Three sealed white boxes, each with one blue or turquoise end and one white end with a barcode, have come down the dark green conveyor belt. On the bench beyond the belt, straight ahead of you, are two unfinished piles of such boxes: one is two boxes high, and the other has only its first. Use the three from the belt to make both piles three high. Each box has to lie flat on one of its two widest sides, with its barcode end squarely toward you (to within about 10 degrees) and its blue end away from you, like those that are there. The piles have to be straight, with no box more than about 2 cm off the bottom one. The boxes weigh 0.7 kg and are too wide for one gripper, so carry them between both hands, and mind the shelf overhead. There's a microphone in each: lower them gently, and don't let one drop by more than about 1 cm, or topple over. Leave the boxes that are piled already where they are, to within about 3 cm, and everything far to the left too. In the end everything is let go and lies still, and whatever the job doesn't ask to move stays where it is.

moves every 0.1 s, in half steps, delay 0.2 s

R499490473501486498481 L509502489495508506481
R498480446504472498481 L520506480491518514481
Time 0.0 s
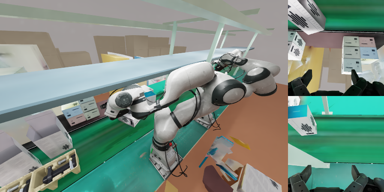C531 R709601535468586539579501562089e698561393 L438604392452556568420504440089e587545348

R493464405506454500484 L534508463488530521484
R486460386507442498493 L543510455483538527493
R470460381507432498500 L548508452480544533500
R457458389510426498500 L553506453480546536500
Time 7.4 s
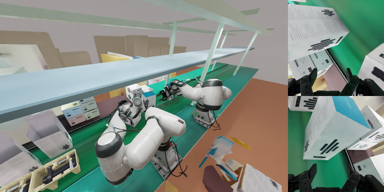C531 R549666508419557518478443579070e619582388 L488660462498565576476574437070e469607300

R492506504499492504500 L509506518502492491500
R482510506498484509500 L516512537503486484500
R473514514496476515500 L527520562502478476500e448534571
R465516517496472515500 L529526574499470467500e440526593
R465510505494472513500 L521518572496466468500
R469506497494474510500 L519514565494466469500
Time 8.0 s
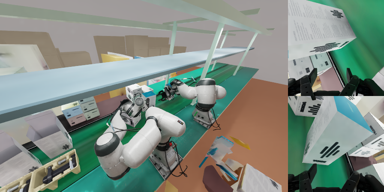C531 R544668508413550503470443577070e610584395 L493664471498565576500576435070e464614309

R473498485495476509500e463542532 L514514551494468469500e471514572
R475496487494480508500e468544526 L512514544493470471500e471484572
R477500486496488505500 L516504537494482485500
R476500488 L524498528498492496500
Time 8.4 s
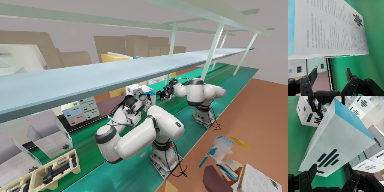C531 R538667507411544488462444573070e600588404 L496666481496569572529570435070e457618323

R481500489 L519506508e490462528
R486502491 L506502502e493442518
R493502496 L503500503
R494502500e502514494 L506498508
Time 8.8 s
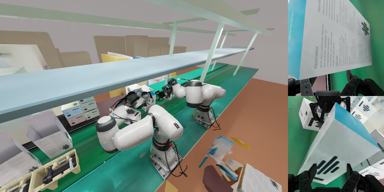C531 R534667504411542484460444573070e599591405 L500667485495570571536568436070e453611333

R496502499e501514496 L505506504e498480514
R497504500 L497504500e499476507
R498504499
hold
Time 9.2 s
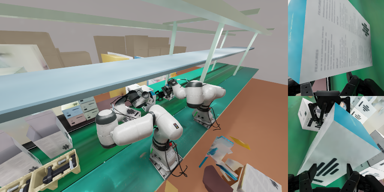C531 R533667504411542484461444573070e600591404 L501667485495570571536568436070e453605335

L502504501
hold
hold
hold
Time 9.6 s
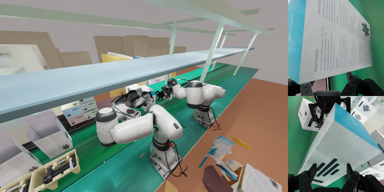C531 R533667504411542484461444573070e600592404 L501667486495570571536567436070e453602336

hold
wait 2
R485500490500496500500 L516498506501504498500
R468500479499494502500 L535498514500506497500
R469500481 L538500516500506497500e495472540
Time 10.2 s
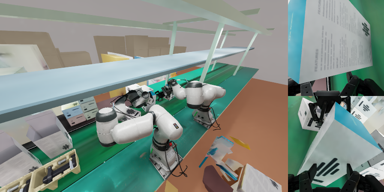C531 R533667504411542484461444573070e600592404 L501667486495570571536568436070e453602336

R462500476 L547500519501506496500e494466547
R467480475 L551480517502508494500
R472462471500496500500 L554460514505508494500
R492446460496500489500 L571448499497512485500
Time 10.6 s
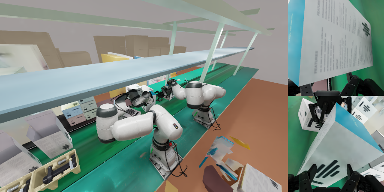C531 R532667504411543485461444573071e601592402 L501666487493571571535568435070e453596338

R508440444490504481500 L582444486491516477500e506462505
R512454439483506473500 L582460483483516473500
R503464443479504475500 L574472486481514473500
R500480450478502474500 L573482488479514472500
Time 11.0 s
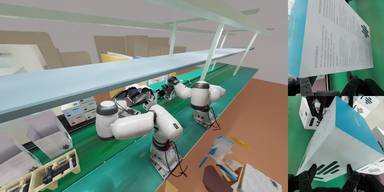C531 R538660501417555489458453578071e607590395 L507659483503575566538560429070e454591337

R497480453479502472500 L570480491480514471500
R492480447479502472500 L564486486479512469500
R492480444478500471500e519476493 L563488485479512469500
R490484447476500472500e507472504 L561488486479510469500
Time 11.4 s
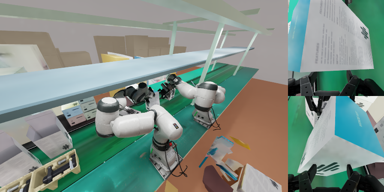C531 R543659497430569486455472584071e613588391 L512658479517583553543543420070e455587338

R487484450475498474500 L560490488479508469500
R483488449475498474500 L557492488479508469500
R483492449475498474500 L557492488480508468500
R476492448475496474500 L554492488479508466500
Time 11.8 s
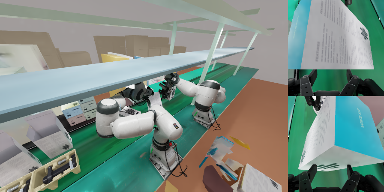C531 R548660491447582477453495588071e613585392 L516660474532587537546520413070e454589338

R476492448474496475500 L551494488477506468500e493514530
R471492450474496475500 L549498489477504468500e495506535
R470496452472494477500 L547500490476504469500
R467500449471494478500 L544500488476502469500
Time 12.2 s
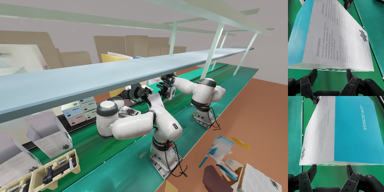C531 R551662485467588465455518587071e608583397 L518662468547586520546496411070e453593340

R465502452470494477500 L542502491474502468500
R463504454468494479500 L539506491474500468500
R460506454468496479500e466480563 L536508494474500468500e495512543
R458510457467496483500e465484567 L534510497473500470500e497504547
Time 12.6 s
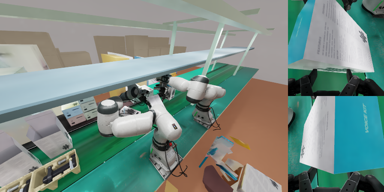C531 R551666478489584447460545580071e600581408 L519667461562579501543468416070e452594345

R458512457466496485500 L533512499472500471500
R453520463465498486500 L529518503469500474500
R454526467463500488500 L528526507468500473500
R455530478466502490500 L529530519472500474500
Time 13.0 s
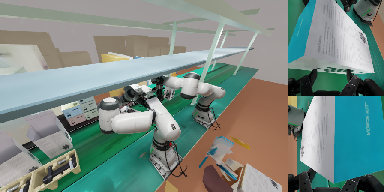C531 R550671474502573432466564569071e593581420 L518672457571569487538447424070e452596351

R458526485471502494500 L529526527478500479500e507518576
R459512487481502497500 L532512527487498484500e507502558
R462502486486502501500 L533502525492498488500
R463500485489502501500 L536500525495498488500
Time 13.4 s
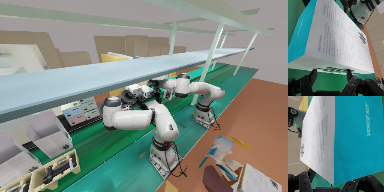C531 R549680474509557418474581553071e586588436 L516681457578557473531429437070e452601363

R468500486490504502500 L538502524496498489500
R468496489492504504500 L538498526499498489500e506506534
R466490487493504505500 L538492524499498492500e507496529
R464492483496502505500 L536492520499498492500
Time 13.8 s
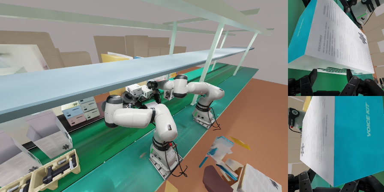C531 R549683475510554416476583551071e584591440 L516683458579555471529426440070e453601367

R466496485496502505500 L537498521501498493500
R467496483498504506500 L539500519502498491500
R466496482498504506500 L539498519502498491500
R467498483499504507500 L537500521504498493500
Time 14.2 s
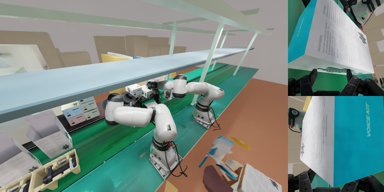C531 R549684475511553416476583550071e584592441 L516685458579554470529425440070e453599369

R467500483499502507500 L539502519505498494500e503500515
R467500483500502506500 L539502519505498494500e503498515
R466498485500504506500 L537500521504496493500
R470496486 L551498527505498491500e503506518
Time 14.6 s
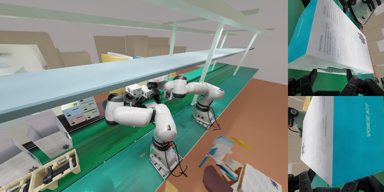C531 R548686474510554416475583550070e584593441 L515686458578555470529426440070e453600369

R475496487 L561498530504498493500e505504522
R472496487 L559496529504498493500e505500522
R479496490 L567494530502498491500
R500500500500500500500 L500500500500500500500
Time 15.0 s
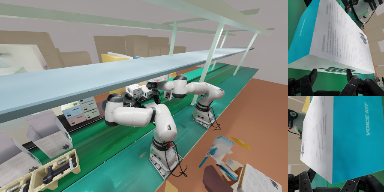C531 R548686474510554417476583551070e584593440 L515687458578556471530426439070e453599368

R500500500500500500500 L500500500
R500490500 L506486502
R496488499 L513488503
R499488502 L506494500
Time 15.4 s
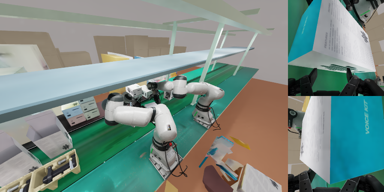C531 R548686474509554416476583551070e584593440 L513687458577556471531427439070e453598369

R500494500 L503498497
R500496500 L504500498
R500496500 L504500498
R500496500 L504500498
R500496500
hold
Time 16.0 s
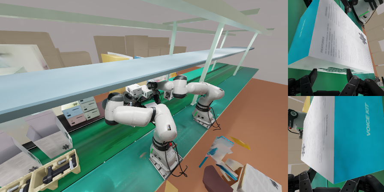C531 R547685474509554416475583551070e584593440 L514686458578556471530426439070e453598369

hold
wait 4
R510500503 L491500495
R519500508 L482500490
R524500512506500502500 L475492492504506501500
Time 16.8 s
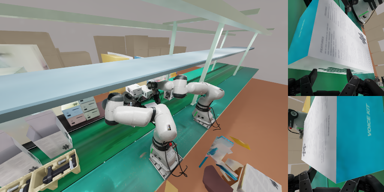C531 R548685474509554416475583551070e584592440 L514686458578556471530426439070e453598369

R521502512510500506500 L475484495509514502500
R526504506527498515500 L478466489521528500500
R536508501540496521500 L477456484531538494500
R542504491548498527500 L482456462536532488500
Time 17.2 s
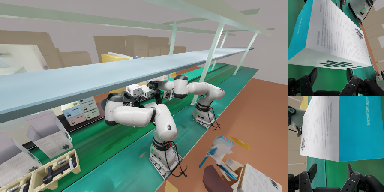C531 R552685477507559420472578555070e586591435 L510683456576557468524430433070e453597367

R541504479547498529500 L492462447540526484500
R539504478547498529500 L508472434544514485500
R535502477547498531500 L516480435546504489500
R525500474546500533500 L522490440551494498500
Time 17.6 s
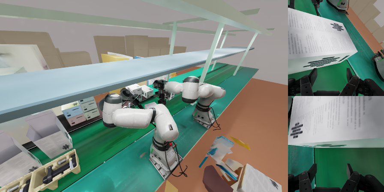C531 R560686475494584446457547577070e601587407 L508674447575558468499453412070e453596355

R523500472544500532500 L523496444551488504500
R512500476541500529500 L523502454552482510500
R507498480538500529500 L522508461551480514500e564496342
R501500480535502527500 L519514477550478518500e574490361
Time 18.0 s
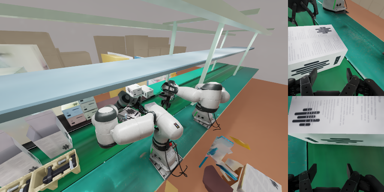C531 R565686470477593471450514585070e623588385 L512672438576565492503483401070e456598328

R500502484533502525500e644518459 L520516483546478520500
R493500484531502526500e631516474 L514520493545476522500
R490500487529502524500 L513522497546476523500
R486500488528502523500 L512526505545476524500
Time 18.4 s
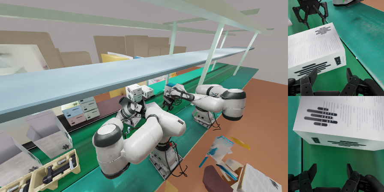C531 R565685466457590497451479585070e655594372 L515675434564570531520524405070e472598299

R483502489528504523500 L509526511545474524500
R481502492528504523500 L506530521542476525500
R480502493526502522500e549526504 L507530526538476524500
R473502495523502519500e527528502 L503530534533476523500
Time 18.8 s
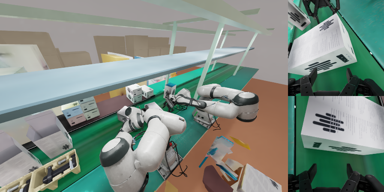C531 R563685464444581516457455579070e674598372 L516680436544564563528556422070e484604287

R472504500523502519500 L498530543536476522500
R470504496515502513500 L509524536526482516500
R471506488506502508500 L519514524514488509500e523568501
R478500489 L516498508e474500515
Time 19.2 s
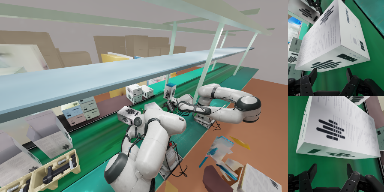C531 R559684464435571527464440571070e681603372 L517685443528555579528573438070e488619285

R481500497e473486495 L512496505
R487502500e474484494 L506498505
R490502497 L500498503e488496508
R494500498 Le492494504
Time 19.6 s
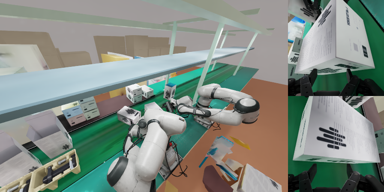C531 R555685462434569528466438571070e680606372 L520686445524554581528576441070e489626286

R497500497 L503498500
hold
hold
hold
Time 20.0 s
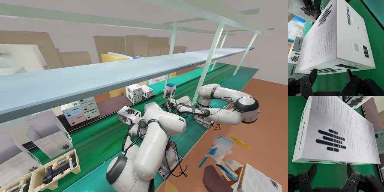C531 R554685462434569528466438571070e678604372 L520686445524553581528576442070e488626287

hold
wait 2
R483506489499498502500 L516498503501502498500
R468512476499496502500 L535498511501504496500
R464510478 L541498513501506496500e480516520
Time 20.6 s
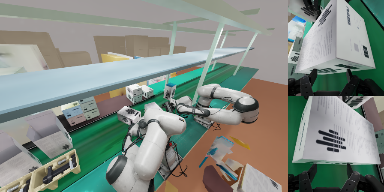C531 R554685461434569528465438571070e678604372 L521686445523553581528576442070e487626287

R461508472e474504497 L545498514501506496500e474516525
R450486466499496507500 L538476511505506497500
R453464466499494510500 L538454511508508499500
R456422481499492510500 L538414524507508498500
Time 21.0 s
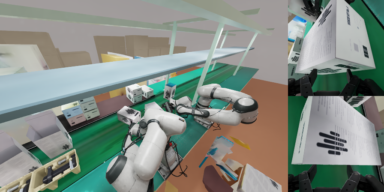C531 R554686463435570530465437570071e677605371 L521686446523553582529577443070e487627287

R461392496496492507500 L537384536505506497500
R463392519492492506500e474444499 L535386558501506496500e436484548
R458406535494492508500 L528402573500504497500e414498574
R456434544495494506500 L528428581
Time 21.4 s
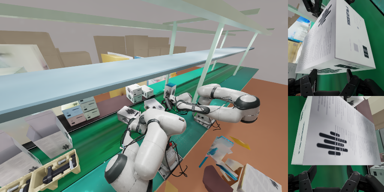C531 R552669468433568531466435568071e674600371 L519669451520551583528579445070e483624290

R458450541496494505500 L531446578500504497500
R456456528498492506500 L530456567e438518584
R456456528496490507500e431478505 L531456565503502497500e434498591
R456460534495490509500e421468510 L533458572501502498500
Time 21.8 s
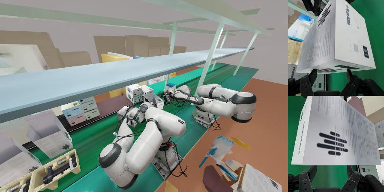C531 R550660483433568531466436568071e662596371 L518660466518553583528579445070e470626304

R458466541494490508500 L538464579
R455474510495490506500 L535474548503504497500e458486575
R454478506495490506500 L535478545503504497500e460466573
R453474513495488509500e446480518 L536472554501502498500
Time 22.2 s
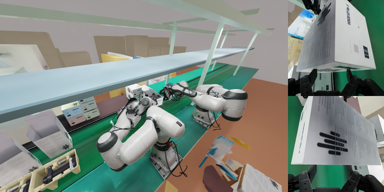C531 R550656495433568529465436568071e649593373 L517655477515554583528578445070e461625317

R457468539495488509500e417474530 L540466577501500498500
R455480520496488507500 L543478557e470474589
R453482510496488507500 L540480549503504497500e473450579
R452480501495488509500 L538478542503504497500
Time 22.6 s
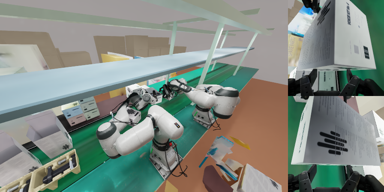C531 R549653505432568528464436568071e637591376 L517653488511555583528578445070e455621330

R457476514495488509500 L540476555503502497500
R457482517495488506500 L543482554502502494500e487468581
R454484498496488507500 L537482536503504497500e491440563
R452482486495490509500e486478514 L536478525503506497500
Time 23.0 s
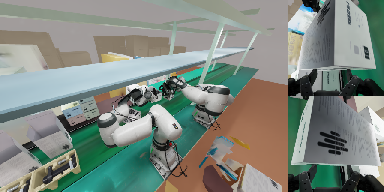C531 R549652515431568526462437568071e625590382 L517652497508555583530578445070e452612342

R456482484495490509500e490476512 L539480525503506497500
R458486485496488507500 L541488526502506494500e500470547
R455486486496488507500 L539486525504504495500e501452548
R456484484496490507500 L542482525503506497500
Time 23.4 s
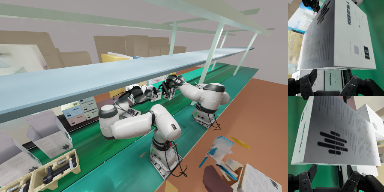C531 R548651518430567525462437568071e620588386 L517651500506556583530578445070e451604348

R457484482496492507500 L542480525503506497500
R456486481496490507500 L540484523502506494500
R455486476496490507500 L538486516504506495500e503484531
R455486473496490507500 L540484515504506495500e504478529
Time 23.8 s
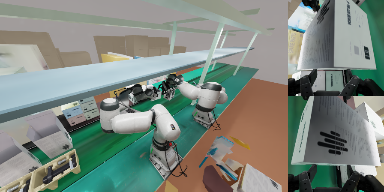C531 R548651521430567525462436567071e616588388 L517651503505556583530578446070e451597352

R456486468496490507500 L541484511504508495500
R457486467496492507500 L541484511504508495500
R457486467496490507500 L539484509504508495500
R457486467496492507500 L539484509504508495500
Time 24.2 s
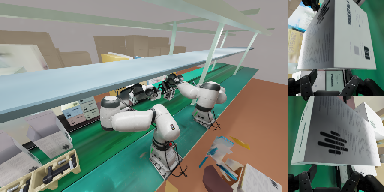C531 R548651522430567524462436567071e615588389 L516651503504556583530578446070e452594354

R457486467496492507500 L539484509503508497500
R457486467496492507500 L540484508503508497500
R457486467496490507500 L540484508504508495500
R457488467496490507500 L540484508504508495500
R457488467496490507500 L542484509504508495500
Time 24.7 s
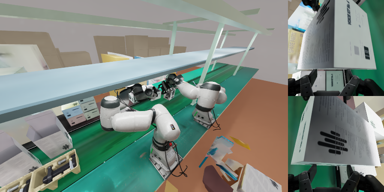C531 R548651522430567524462436567071e614587390 L516651503504556583530578446070e452594355

R458486470496492507500 L541484511504508495500
R458486470496492507500 L541484511504508495500
R462482492495490509500 L547480531503504497500
R469480516495488509500 L553476555503502497500
R468478541495486509500 L555474577501500498500
R462480549495486506500 L550474584501500498500e516488599
R451480543495484506500e436512567 L541476579501498498500e519486589
R451482537495484509500e445524563 L541478576503498497500
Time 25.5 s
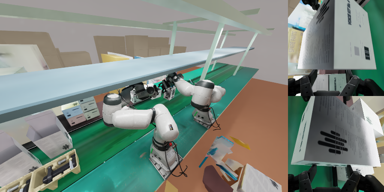C531 R550650531429567522461436566071e606587397 L518649512501556583531578446070e453594363

R455488538495486509500 L545482577503500497500
R456490537495486509500 L544486578503500497500
R452488538495486509500 L541486579503500497500
R452488538495484509500e464518571 L540486577503500497500e532498577
